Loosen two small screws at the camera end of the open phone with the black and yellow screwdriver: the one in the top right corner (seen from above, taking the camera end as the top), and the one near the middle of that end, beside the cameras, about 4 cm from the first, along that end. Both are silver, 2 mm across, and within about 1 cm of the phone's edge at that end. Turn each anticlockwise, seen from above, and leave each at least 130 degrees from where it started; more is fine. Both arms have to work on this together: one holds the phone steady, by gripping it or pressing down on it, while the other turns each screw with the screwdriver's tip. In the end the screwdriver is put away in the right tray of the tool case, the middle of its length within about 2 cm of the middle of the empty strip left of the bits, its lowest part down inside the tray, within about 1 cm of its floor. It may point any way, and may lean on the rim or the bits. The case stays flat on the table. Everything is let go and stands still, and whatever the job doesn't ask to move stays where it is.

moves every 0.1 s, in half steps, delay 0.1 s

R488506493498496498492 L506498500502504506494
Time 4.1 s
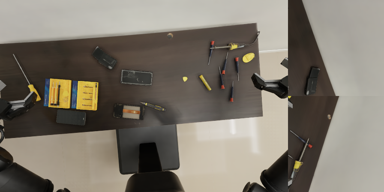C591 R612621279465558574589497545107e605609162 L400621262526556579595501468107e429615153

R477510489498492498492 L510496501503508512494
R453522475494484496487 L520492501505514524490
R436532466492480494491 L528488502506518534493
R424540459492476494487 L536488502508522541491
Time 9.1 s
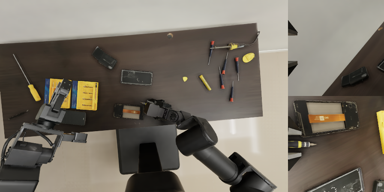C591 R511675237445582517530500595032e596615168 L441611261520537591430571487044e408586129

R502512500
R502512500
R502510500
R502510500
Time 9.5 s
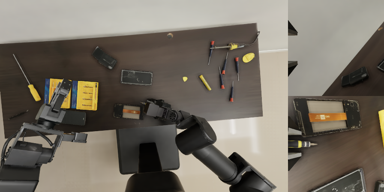C591 R511677237445582518530500595032e595615168 L441611261520537591430571487044e408586129

R500500500
R500500500500500500500
hold
hold
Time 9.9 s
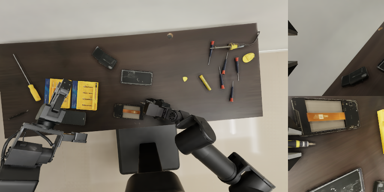C591 R511677238445581518530499595032e595615168 L441611261520537591430571487044e408586129

R504500500500500500491
R504500500500500500491
R504500498500500500470
R502498498500500500474
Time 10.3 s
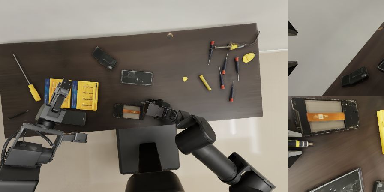C591 R510677238444581518530499595020e595615168 L441611261520537591430571487044e408586129

R502500500500500498485
R502500500500500500488
R500500500500500500488
R500500500500500500488
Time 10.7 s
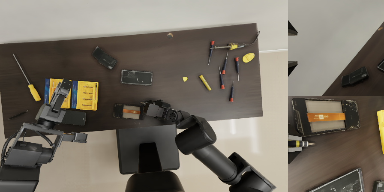C591 R511677237444581518530499595012e595615168 L441611261520537591430571487044e408586129

hold
R498488500 L504502500504504504500
R498476500 L508502498506506508500
R494456506498506504490 L514506497509512519500
R493446510494510506490 L522506497512518527500
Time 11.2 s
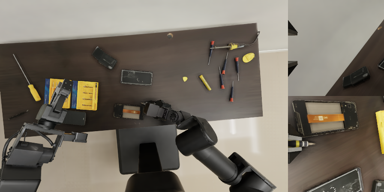C591 R511674237445582518531500595012e595615167 L442611261521535591426567492044e407586129

R487450521489524511490 L526508496512520531500
R482458533485534517490 L528508494514522531500
R480468533479540519490 L528508494514522531500
R482472535477542519490 L528510496514520533500
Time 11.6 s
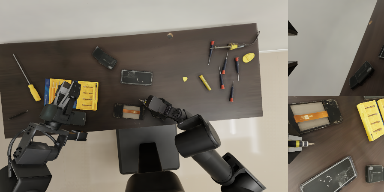C591 R509666241442579520547513587012e587617166 L447612261527531591413549510044e405584130

R480472535479544521490 L528508496514522533500
R480474535479544521490 L530506494514522531500
R482476533477544521490e430504504 L528506494516522531500
R482474535477544521490e471506524 L528508494516522531500
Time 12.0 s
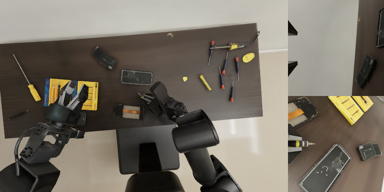C591 R505661247438575525567534566012e571620164 L453614260534528590407524528044e402582133

R489472543479544519490 L526510496514520533500
R491470546477548519490 L526510496514520531500
R489470547473554522490 L528506496514522531500
R489464551469560524490e515504523 L526508494514522533500e468476534
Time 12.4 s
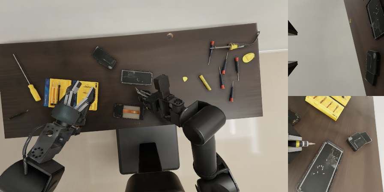C591 R501658252437571531576548544012e568620167 L458615259541527587410498543044e398579137

R491462554464564528490e511502517 L528510494514520531500
R493468552460566528490e508502508 L528512494512520529500
R493476546460562526490 L528514494509514521500
R486484531469548520490 L528516494507508514500
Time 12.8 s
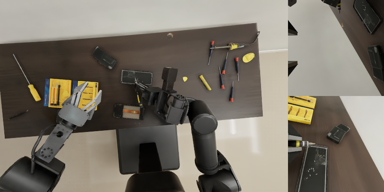C591 R498651261439568541575566503012e569621169 L464617258547528584419475554044e393576143

R478478527477540521490e498500502 L535522492502504506500
R476480525477540519490e502502506 L537522492
R478480527477540519490 L537520492
R474474527479538521490 L535522492e503520520
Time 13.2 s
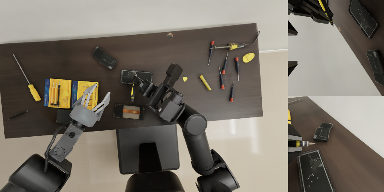C591 R496648268445568548561572467012e568621170 L470621256548529583422470555044e392578148

R476476527479538519490e492504526 L535522492e505522518
R476476527479536517490e498504534 L535524492
R483482519487524511490 L534522494
R485486511494514508490 L532522498
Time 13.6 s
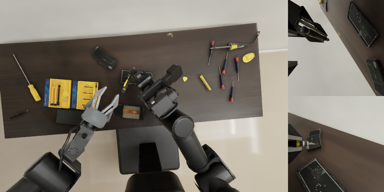C591 R493644274450569552539572442012e566621174 L477625254548530583422470556044e393583151

R492494504496508504490e511502519 L529522510e515534521
R494494502e527502526 L527524520e512534531
L522522533502502500494
L520522539502500500494
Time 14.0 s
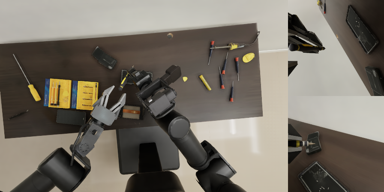C591 R492643275451569553534571438012e568622177 L482630255548530583422471556044e396589153

Re527500524 L518522541502500500495
Re536500530 L518522539e516530539
R498496502 L512516531e504516540
L511508521
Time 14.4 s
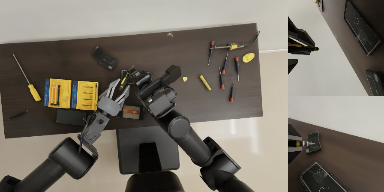C591 R491642275451570552535571439012e572622181 L486635263548529583422471556038e401597158

Re534498530 L505504510500500500484
Re544496539 L502502506500500500484
L502500502500500500467e489492519
L502500502500500500475e487490523
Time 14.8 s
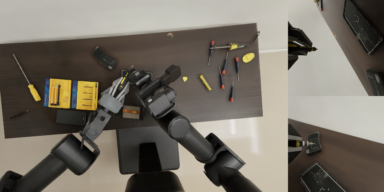C591 R491642275451569553534571439012e575621184 L487636265548529583422470555020e401598161

L504500500500502500485
Re523496521 L504500500500502500485
Re521496519 L502500500500500498485
hold
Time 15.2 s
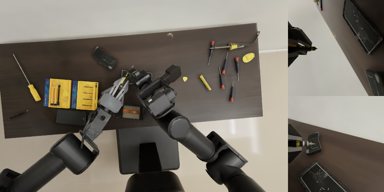C591 R491642275451569553534571438012e577621186 L487636265548529583422470556016e400597163

hold
hold
hold
hold
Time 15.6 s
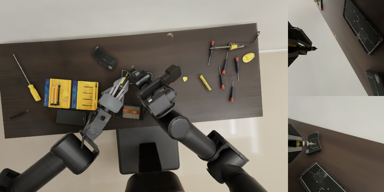C591 R491642275451569553534571439012e578621187 L487636265548529583422471555016e400597164

hold
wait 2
R500500498500500502514
R500500498500500502511
R502500498500500500519e517496517
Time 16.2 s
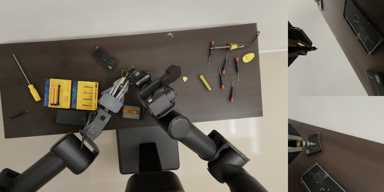C591 R491642275450569553534571439013e578621187 L487636265548529583422471555016e400597164

R506502502500500498512e521494521
R510494501500500498509 Le489490515
R512488495 Le489490517
R521480483
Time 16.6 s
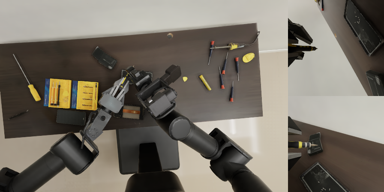C591 R491641274450569552535571439033e581620189 L487636265548529583422471556016e399596165

R527474478e538492500
R528478472506494498500e554488501
R522484467512484495500 L498502500498500502490
R518504463519474491500 L494502494494500504490
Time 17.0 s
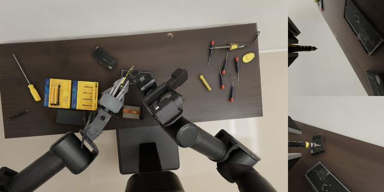C591 R496636270449568553537573442034e588619188 L487636265548529583422471556016e398596166

R512518461525466487500 L493500488490500505490
R514530461527462486500 L489500481483500509490e479476517
R514530463529460486500 L485500479477500513490e479474521
R516530463529460484500 L485496477477502513490
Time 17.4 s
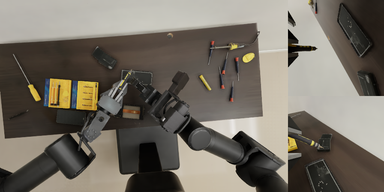C591 R497637263442562552552578465034e601614188 L485637263546538580423473558016e396593167

R516528465529460484500 L485494479479502511490
R516528467531460484500e549464511 L483496479477500513490
R516530469531462484500e541466510 L483496479477500513490
R516530469529462486500 L485492481479500511490
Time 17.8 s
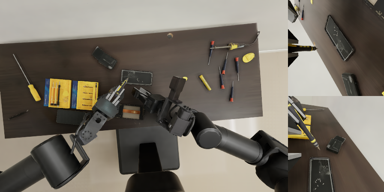C591 R498643254432557546566575506034e613606191 L482639256542559569426478564016e394590171

R516530467529460486500 L485496481479500511490
R518528469531462486500 L485494481479500511490
R516526469531462486500 L485494481479500513490
R514526467529460486500 L485494483479500513490
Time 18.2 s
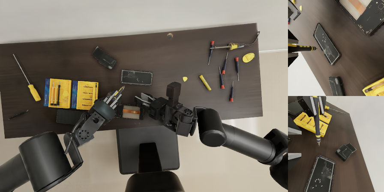C591 R500648247425554537566563541034e619600194 L478640250537573557428484567016e396592176

R514524469529462486500 L485496485479500511490
R514524471531462486500e515482509 L483498485477500511490e507498554
R514524469531460488500 L483498485477500511490e496480562
R514524467529460488500 L477502485477500515490
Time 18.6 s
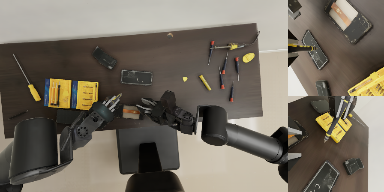C591 R502653239421555527554543572034e622597197 L476640245531585544429490569016e399596184

R514524467529460488500 L479502481477500515490
R512522467531460488500 L483502479477502513490e487458553
R512522465531460488500 L481504477475502513490e483450553
R510522463527462488500 L477506481479500513490
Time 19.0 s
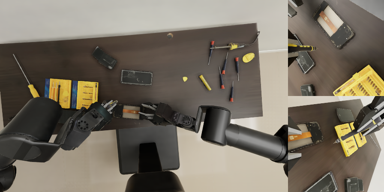C591 R504659233420558516533520592034e624595199 L473640240523593528429497571016e399591195

R508522464527464490500 L483510483481500511490
R502528474518472493500 L489516487488500507490
R495534482510482495500 L494522496494500504490e497486512
R484536493506492498500e480524495 L498526498e496490506
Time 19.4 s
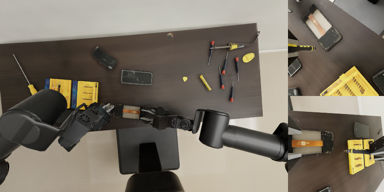C591 R504665227422562508512502599034e623595201 L470643237518597517429500571016e398587200

R480536497e477528491 L494526500
R486530497 L496520498
R492520498 L498514494
R496508496 L500506496e496490506
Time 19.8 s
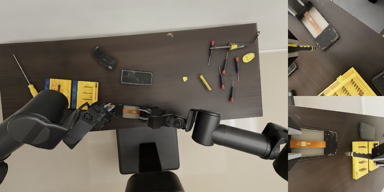C591 R501671227422563508510500599034e619599200 L470647237517597517429500570016e397586200

R498500494 Le496488508
R500498494 L496498500
R502498494
R502498494
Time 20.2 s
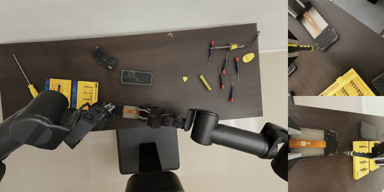C591 R501672227422563508510500599034e618600200 L470648237517597517429501571016e397585200

R502498494
hold
hold
hold
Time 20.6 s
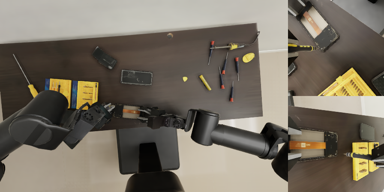C591 R501672226422562508510500600034e618600200 L470648237517597517429500571016e397585200

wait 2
R500502500
R500508500
R500512500
R498514500
R496512498
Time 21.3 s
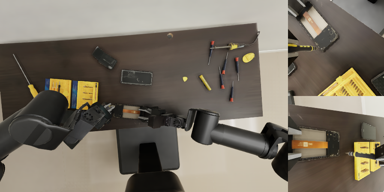C591 R501674227422562508510500600034e618600200 L470648237517597517429500571016e397585200

R496510498
R496504496
R498506496
R500508496
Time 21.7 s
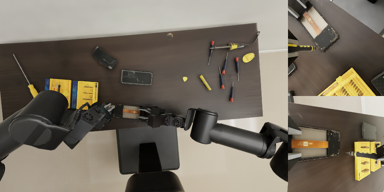C591 R501675227422562508510500600034e617600200 L470648237517597517429500571016e397585200

R500510496
R500510496
R502512496
R504512496
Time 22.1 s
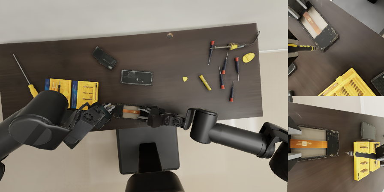C591 R500675227421561508510500600034e617601200 L470648237517597517429500571016e397585200

R504512494
R504512494
R504512494
R504512494
R504512494
R504512494 L498502500500510498490
R506514494 L498502500502520496490
R506514494 L494502500506534494490
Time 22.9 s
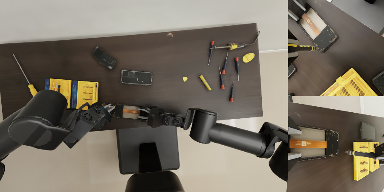C591 R500675227421561508509500600034e617601200 L469648237519597515433501574016e396584200

R506514494 L494502498507548490490e475470484
R506514494 L494502500506556492490e462436492
R506512494 L494502500506568492490e458418497
R506512494 L496502498504578496490e466420504
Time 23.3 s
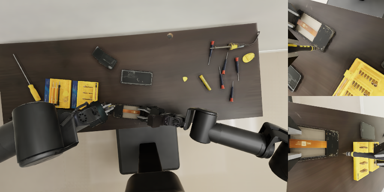C591 R500675227421561508509500600034e617601200 L469649237528595512456501590016e393580198

R506512494 L496502496502586498490e474430506
R506512494 L496502494500588502490e483442511
R506512494 L492506494500588504490e491452515
R506512494 L490510495500580506490
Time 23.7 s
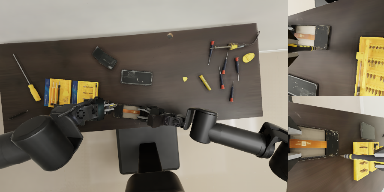C591 R500675227421561508509500600034e617601200 L470649237534594498505500600016e389570199

R506512494 L490512503500566504490
R506512494 L500510508500558500490
R506512494 L497510510502556502490
R506512494 L500510508502540502490e514472541
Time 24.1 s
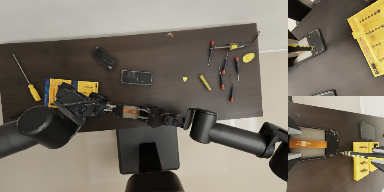C591 R500675227421561508509500600034e617601200 L469651237528594482552501586016e390565203

R506512494 L497508510502526502490
R506512494 L498508506500512500490
R506512494 L498506504
R506512494 Le503484512
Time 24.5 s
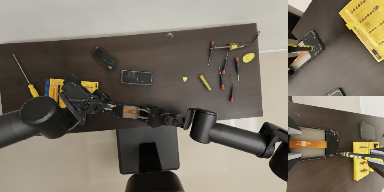C591 R500675227421561508509500600034e617601200 L469652238524595479565501576016e392561209

R506512494 Le503484512
R506512494
R506512494
R506512494
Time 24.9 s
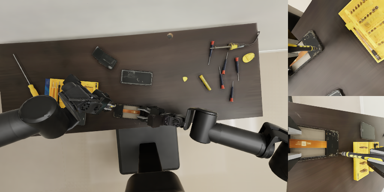C591 R500675227421561508509500600034e617601200 L469653238524595478565501576016e392559210

R506512494
R506512494
R506512494
R506512494
R506512494 L500502500
R506512494 L500502500
R506514494 L498504500
R506514494 L498506500e507476518
R506514494 L500506500e507476518
R506512494 L496502502
R506512494
